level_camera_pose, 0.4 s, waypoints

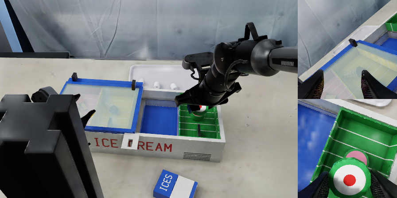R 132 471 503, -12 92 38, 95 0 31, 47. L -157 430 457, 50 18 85, 70 50 -51, 45. Camera 592, 0 66 75, 100 0 0
R533618376488592538595500531047 L461607364550518585570550449045

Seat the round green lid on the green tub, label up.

R535618377490591541597499525002 L461607364550518585570550449046
